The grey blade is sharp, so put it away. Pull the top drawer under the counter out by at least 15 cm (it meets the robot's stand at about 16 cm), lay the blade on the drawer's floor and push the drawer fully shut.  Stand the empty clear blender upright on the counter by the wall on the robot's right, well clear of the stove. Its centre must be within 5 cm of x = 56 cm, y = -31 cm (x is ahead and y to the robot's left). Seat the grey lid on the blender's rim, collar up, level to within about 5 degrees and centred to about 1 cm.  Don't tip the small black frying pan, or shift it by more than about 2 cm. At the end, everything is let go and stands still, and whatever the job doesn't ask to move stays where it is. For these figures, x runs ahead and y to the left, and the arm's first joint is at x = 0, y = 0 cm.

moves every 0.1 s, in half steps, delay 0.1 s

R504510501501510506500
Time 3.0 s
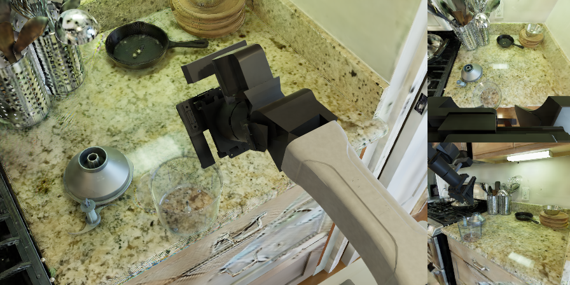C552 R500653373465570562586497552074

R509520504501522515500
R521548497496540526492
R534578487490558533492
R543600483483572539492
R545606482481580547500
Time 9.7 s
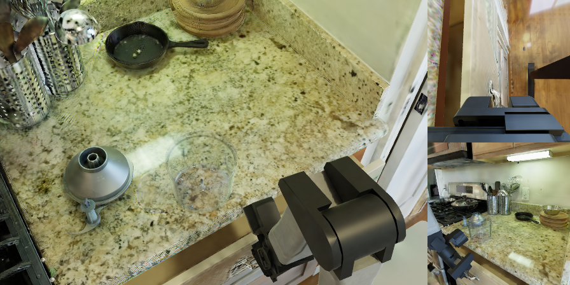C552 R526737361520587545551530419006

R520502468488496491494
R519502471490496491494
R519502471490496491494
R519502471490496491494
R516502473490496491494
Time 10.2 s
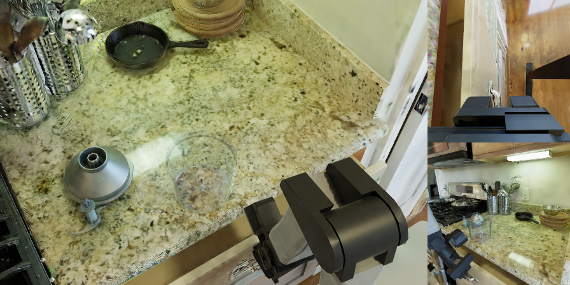C552 R527737360521588544551528419006

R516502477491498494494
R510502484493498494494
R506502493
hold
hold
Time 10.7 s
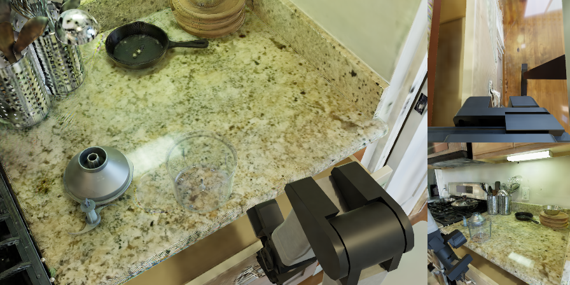C552 R529737356523589540553523418006

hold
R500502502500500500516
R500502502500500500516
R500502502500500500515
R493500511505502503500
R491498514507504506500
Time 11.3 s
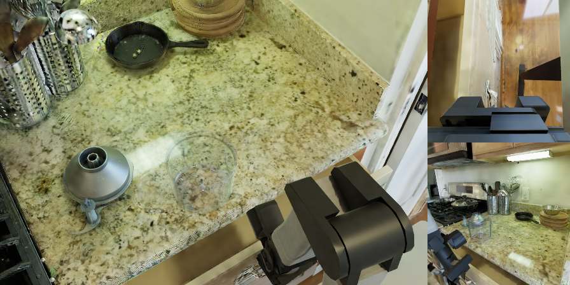C552 R530738355524589538555519419022

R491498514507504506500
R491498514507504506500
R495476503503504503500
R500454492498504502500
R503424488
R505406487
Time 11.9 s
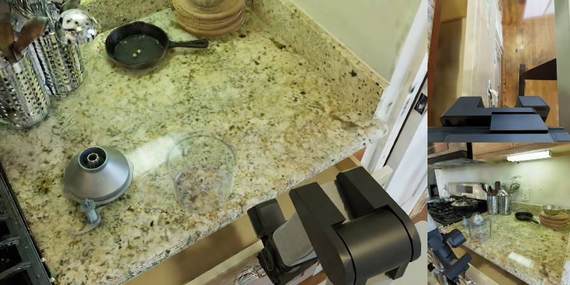C552 R530734355524589539554521419022

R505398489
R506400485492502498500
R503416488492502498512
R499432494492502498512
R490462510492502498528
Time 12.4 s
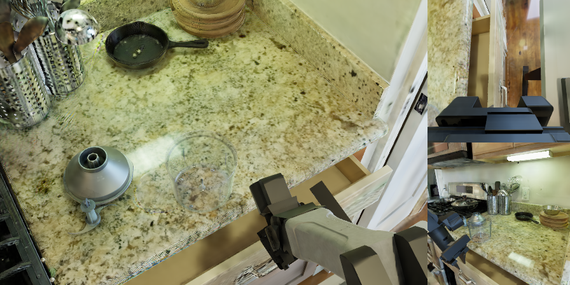C552 R529715358523587543554526420031

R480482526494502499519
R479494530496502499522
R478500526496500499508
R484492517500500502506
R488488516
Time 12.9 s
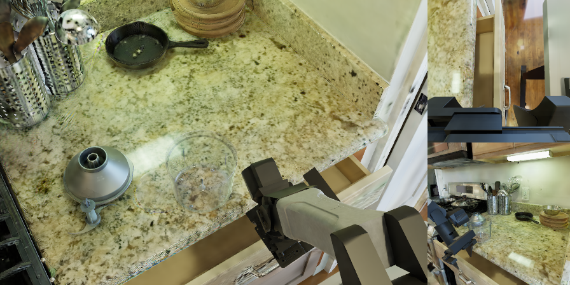C552 R527714361524589539554521418067

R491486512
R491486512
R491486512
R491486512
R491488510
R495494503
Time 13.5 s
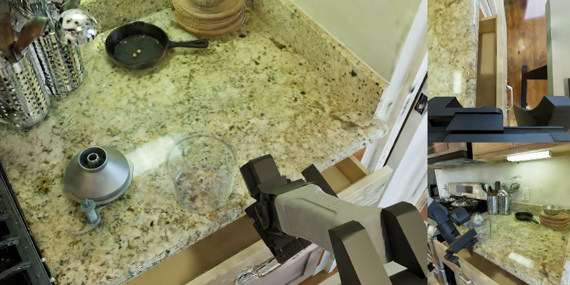C552 R526713363524589540553522418066

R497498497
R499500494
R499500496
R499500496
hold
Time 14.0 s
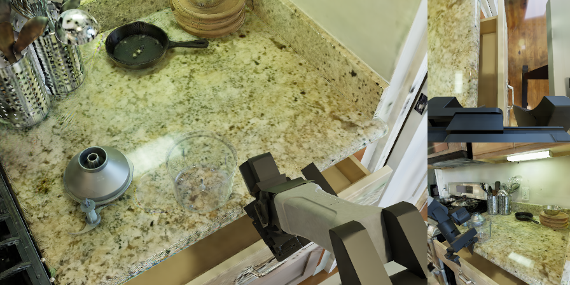C552 R525713363523589540553523418066

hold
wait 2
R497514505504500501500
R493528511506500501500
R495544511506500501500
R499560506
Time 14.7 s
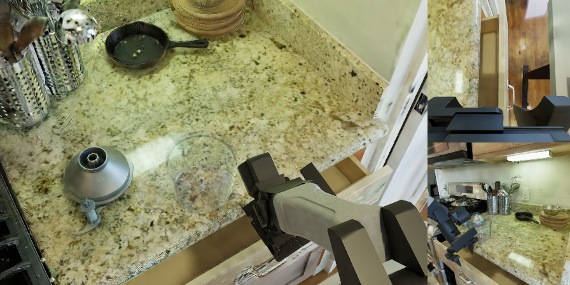C552 R525714364523589540553523419066

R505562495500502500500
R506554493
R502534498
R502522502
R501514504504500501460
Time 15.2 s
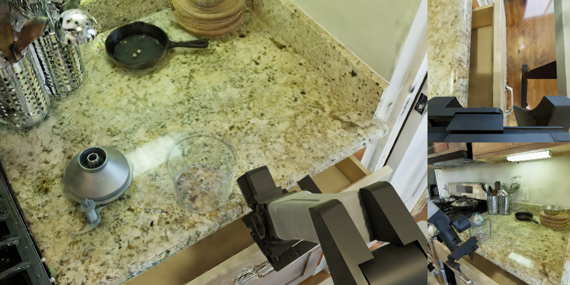C552 R525722363524589539553522418066

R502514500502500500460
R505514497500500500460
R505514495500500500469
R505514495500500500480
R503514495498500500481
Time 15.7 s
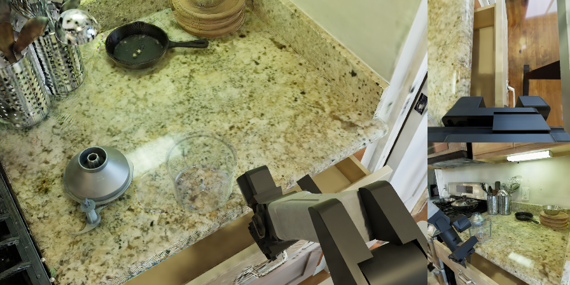C552 R525722364523589540553523418019

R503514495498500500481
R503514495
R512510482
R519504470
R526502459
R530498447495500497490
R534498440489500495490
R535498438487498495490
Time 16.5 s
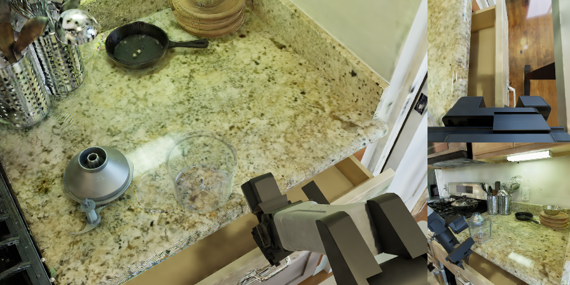C552 R526722361522588543552526419019

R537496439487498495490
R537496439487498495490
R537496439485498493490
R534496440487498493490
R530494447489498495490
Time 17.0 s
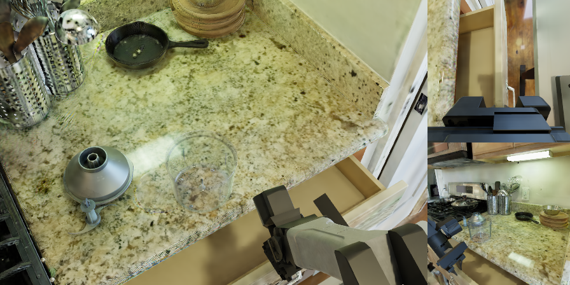C552 R531722353524588540552523418019

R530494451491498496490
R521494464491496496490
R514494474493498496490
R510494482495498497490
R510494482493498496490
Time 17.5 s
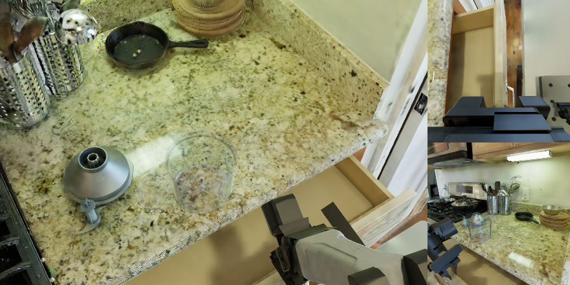C552 R534721348525589539553521418018

R510494482493498496490
R510494482493498496490
R510494482493498496490
R510494482493498496490
R510494482493498496490
R510494482493498496490
R510494482495498497490
R510494482493498496490
R510494482493498496490
R507498487493498496515
R504502493491498496515
R505480487487496493514
R507456487488494491500
R495426497494488488500
R485408501502484484500
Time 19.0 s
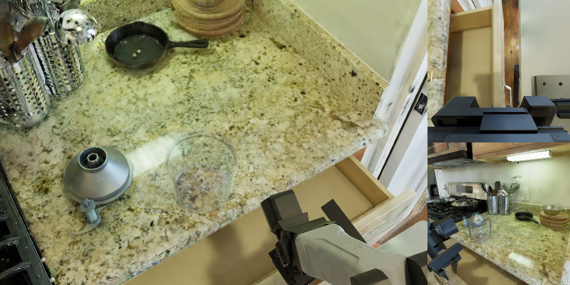C552 R534718347526590535553517417032

R451408499509474479500
R425412495512470474500
R401418492516470473500
R394420496518474473500
R391422500522476474500
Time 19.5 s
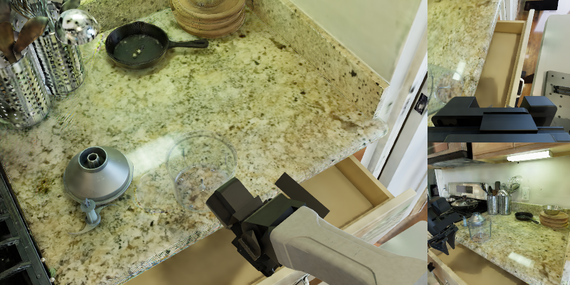C552 R515700348522584549575518436032

R390422504524476477500
R383426510527474480500
R375430517529472480500
R367442527529468482500
R359452535531464482500
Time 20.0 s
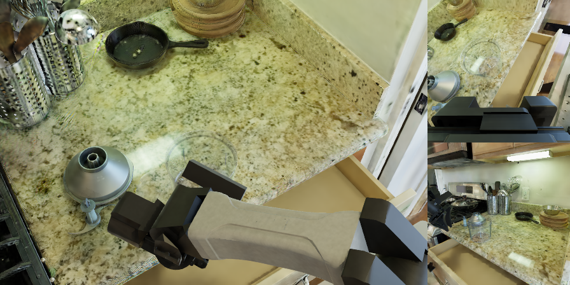C552 R486686348515575565589518459032

R356468545531460480508
R347478551532454479508
R346488555532450479508
R347492557532448479500
R376494550527454480500
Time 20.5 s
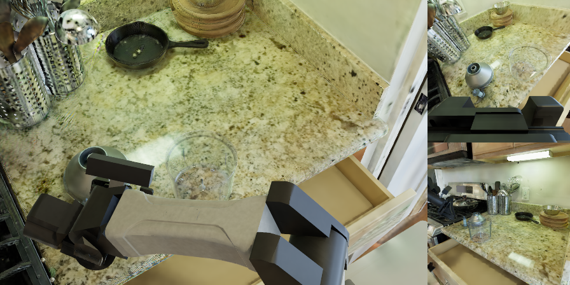C552 R457682355503563577599511487042

R400494541523462479500
R432494529519472482500
R450496521514480485500
R468496513511486488500
R477498509508492494500
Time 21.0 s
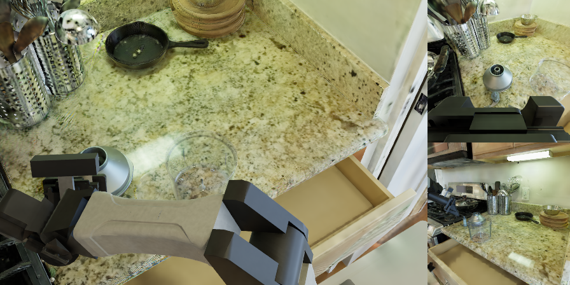C552 R443683360493557582600501507043

R484498509507496495500
R484498507507498497500
R484498507506498499500
R484500507506498499500
R487502505
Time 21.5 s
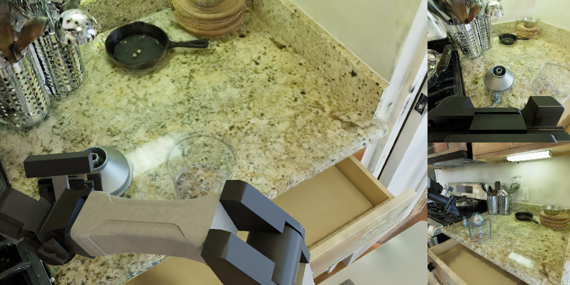C552 R442683360493556582600498510043

R491500504
R495498503
R498496502
hold
hold
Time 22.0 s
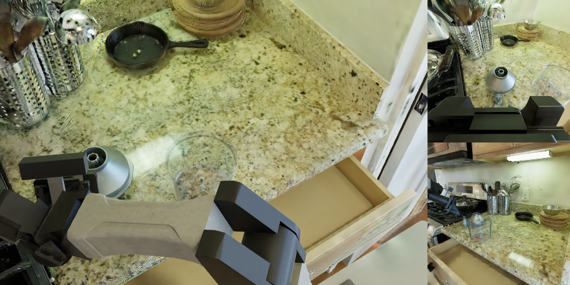C552 R441683361492554584599498510043

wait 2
R493512511500500502500
R486524524501500506500
R486540534
R490552537
R503564542
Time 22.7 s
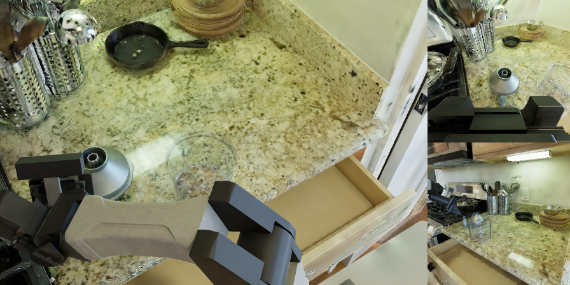C552 R437684363490552585599501511043

R511572543495500495500
R513568534494500492500
R515560524492498492500
R514544511494498492500
R513534505493498494500
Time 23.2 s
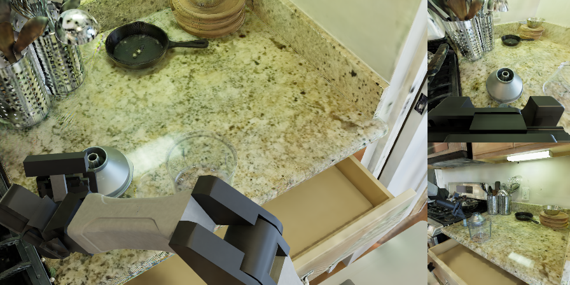C552 R437692370492552585600500510043

R514530503493498496500
R516530502493498494500
R516530502493498494492
R518532500491498494492
R516530500491500494483
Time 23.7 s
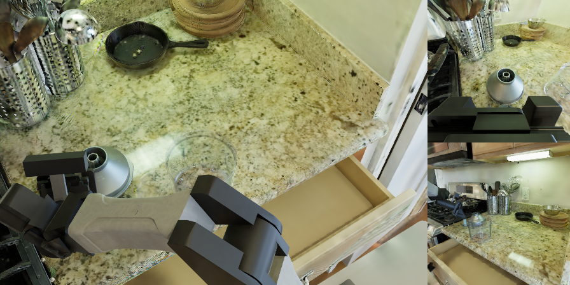C552 R437692371491551586599500510035

R513528495491498496483
R511528488491498494483
R510530482489496493490
R508528481489496493494
R508528481489496493491
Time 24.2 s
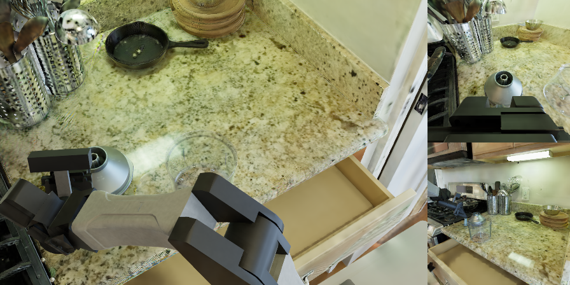C552 R438692373492550587600501509011

R510528482490496491495
R508528481489496493495
R514526466488496489495
R520522449489496487490
R524512438489496487490
R530502431487496485490
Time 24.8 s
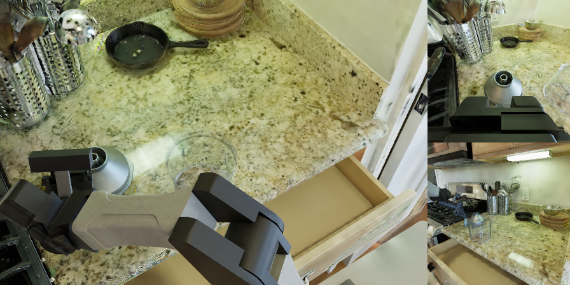C552 R438692372492550587600502508010

R527478428488496483490
R523452434489496485490
R516442450494498492490
R504430464498498502490
R499430479500500508490
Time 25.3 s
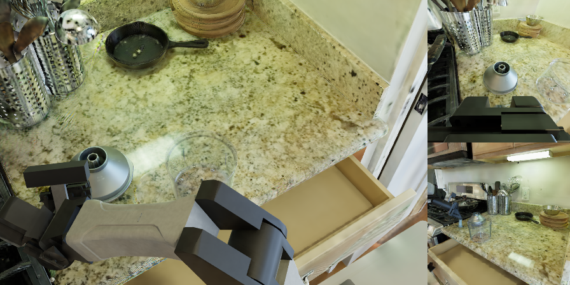C552 R441692363495556583599494511010

R492430488504502511490
R489430495505502513490
R486430497507502514490
R484430498509502514490
R484430498509502516490
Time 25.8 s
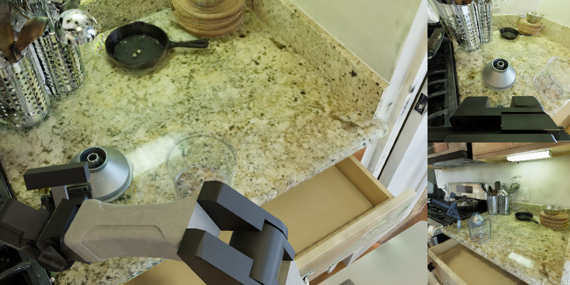C552 R442692361496558581599491511010

R484434500511502517490
R489446504509502514490
R494466507508502508490
R500490508506504501490
R503506507
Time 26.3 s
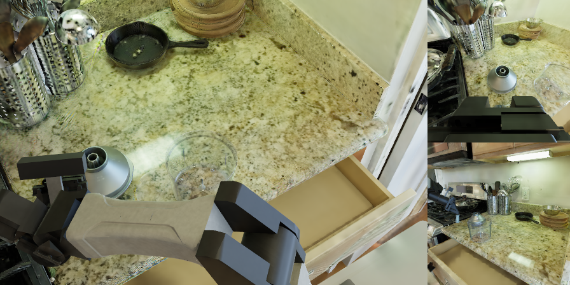C552 R440683360491555583599499511010

R501508504
R500510502
R500510502
R498510502
R498512500
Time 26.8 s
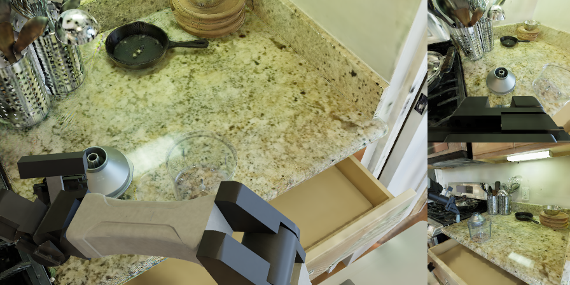C552 R440682361492554584599499510010

R498512500
R500512500
R498512500
R500510500
R500506500
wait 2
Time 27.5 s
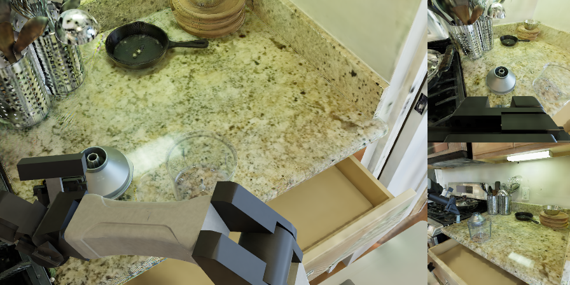C552 R440683361493554584599498510010

hold
R528502494492504500490
R556504486485508503490
R606504477473520508490
R647498468464528512490
R669482471460538522490
R673476472461542528490
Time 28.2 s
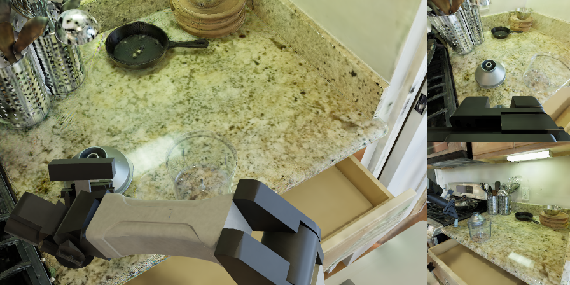C552 R453685358499562578600501501010

R669486469458542529490
R664498466456540529490
R656508480454538529490
R650514489456536529490
R642522508456534529490
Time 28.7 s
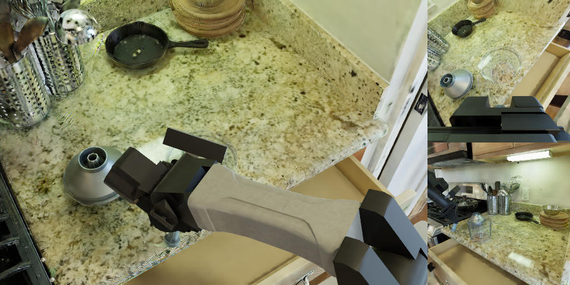C552 R486681359507577563594517469010

R635528519456530529490
R631532528456526529490
R628534533459522528490
R623534534459520528490
R619538537459518528490
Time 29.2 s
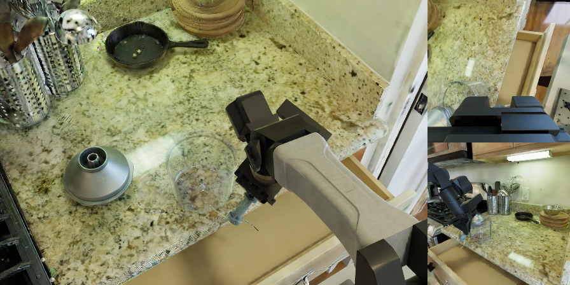C552 R519685370511591541573521435010

R611530546463516528490
R607520551471516528490
R579520541481508522490
R553526527486504517490
R521532507491496512490
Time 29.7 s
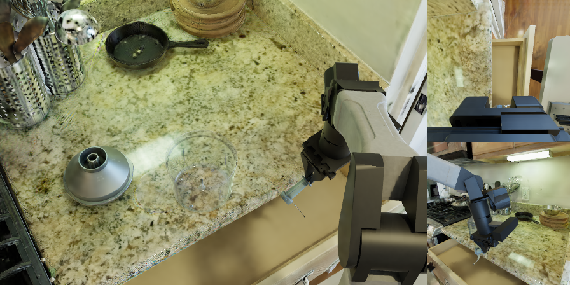C552 R546693383507598520554514417010

R507536504495494511490
R499542504502494509490
R501552506505496507490
R500564500503496507490
R498568498501496506490
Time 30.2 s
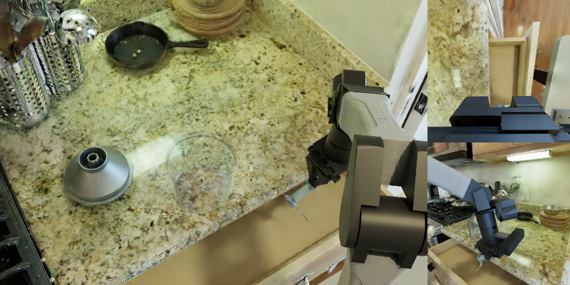C552 R547701384504598517554513417010

R500568500503496507490
R500566502505496505490
R499564504505496505490
R500564502505496505490
R501566506507496506490
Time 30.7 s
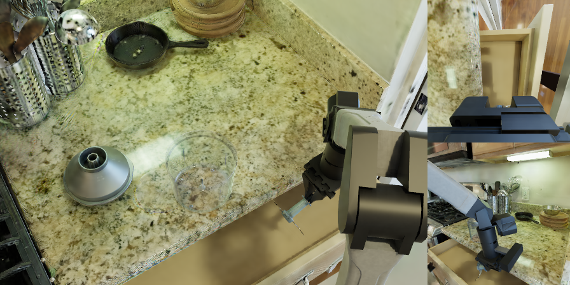C552 R547714383503599515555511417010

R501564506507498506490
R499564504505498505490
R498562500505498505490
R498556498503498505490
R497550493503498505490
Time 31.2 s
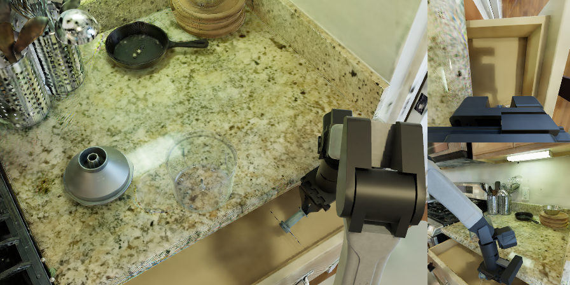C552 R547726384503599516555511417010

R497540493501498506490
R496536489501498506490
R496526489501498506490
R497522485499498506490
R496518481497498505524
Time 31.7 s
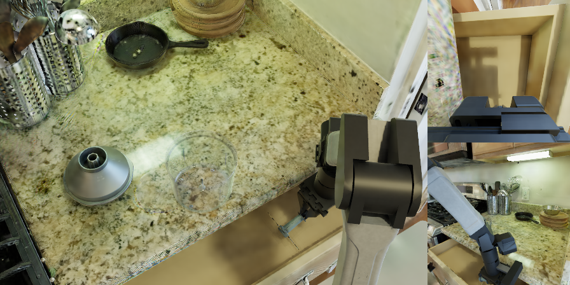C552 R547731384503598517555513417010

R497518479496498507524
R497516479496498507522
R496512481497498505500
R497506487
R497502495
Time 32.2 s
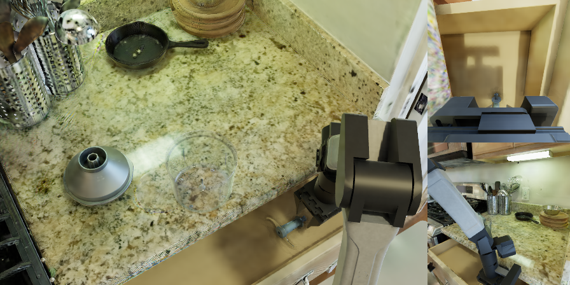C552 R547733382502599515554512417034

hold
R498476489496498501500
R499452479491500502500
R499418479491500502500
R501386488
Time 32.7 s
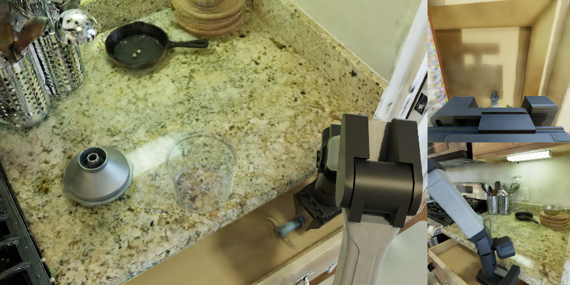C552 R546733380500599512555510417034

R508368508505500495500
R516368518510500492500
R545398494513502480492
R575426468513506468492
R603454433512508458483
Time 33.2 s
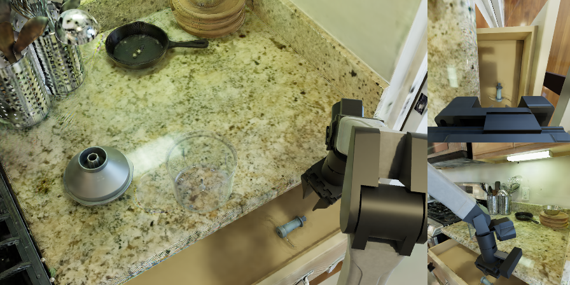C552 R549714382502598519555515418026

R620474415511508451486
R610484425511506453488
R595482444512502458500
R571480469512498466492
R552480481510498474500
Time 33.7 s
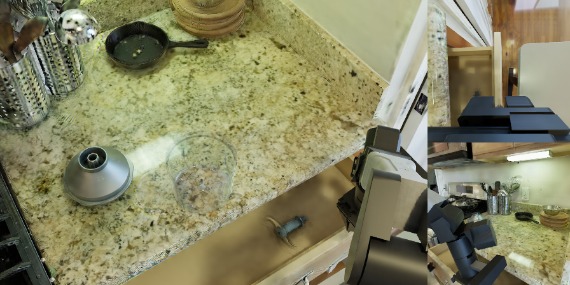C552 R566712365522595521553506416000

R534480493508498481500
R524480501506500485500
R518480504505500487500
R515480506505502489500
R514480503505502489500
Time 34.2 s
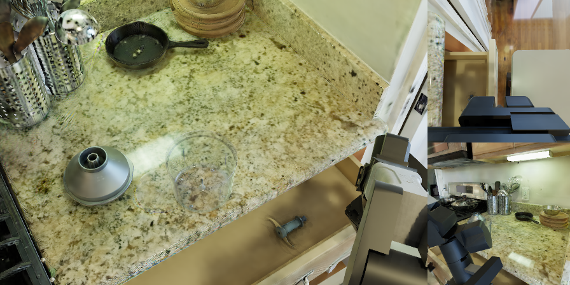C552 R570712363527593524555505417000

R514480503504502491500
R511484505504502493500
R506490501
R504496501
R502496502
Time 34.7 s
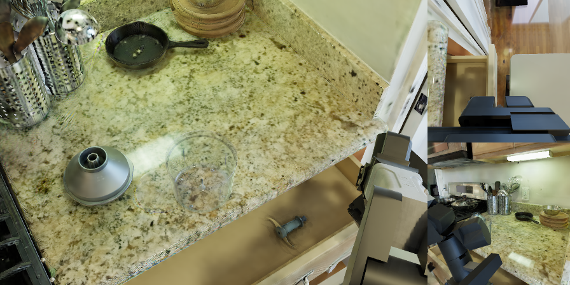C552 R571710363531592525555504416000

hold
hold
hold
hold
hold
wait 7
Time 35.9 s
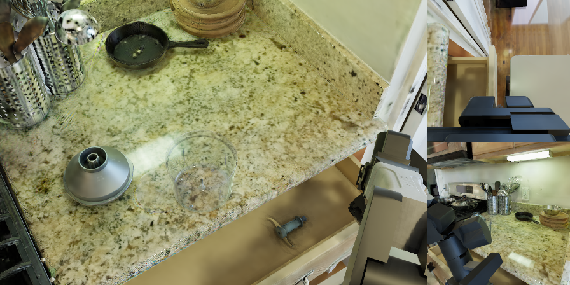C552 R572710364532591525554504416000

hold
R499518506504500499500
R500534516507500497500
R500554516507500497500
R498574508
R492582498
R488578497497500503500
R484556507
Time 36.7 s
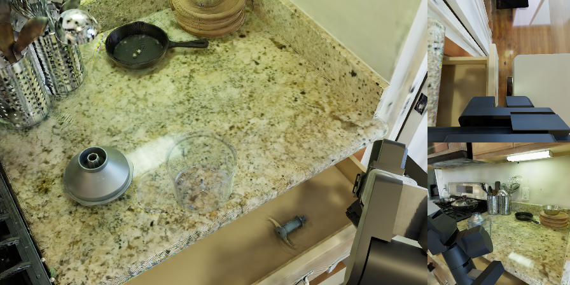C552 R572717365532591527555505416000

R480540514503502505500
R477528519507502506500
R477526521508502508500
R473524529512502511500
R464524541517502514500
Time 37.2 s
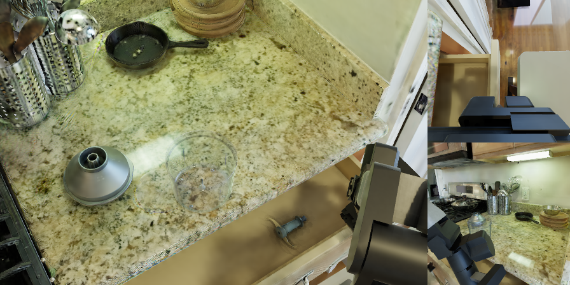C552 R571721367532591528555506417000

R457520554523500518500
R450520565528500521500
R446518574532498524500
R445516578535498525500
R442514581537498527500
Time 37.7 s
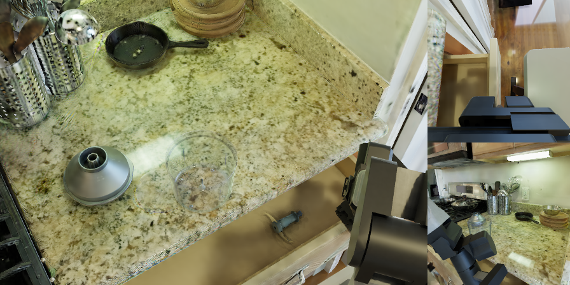C552 R568722371531590531554511416000

R444514582539498527500
R445514580541498528500
R445512578541498526500
R448512576541498526500
R448512574539496525500
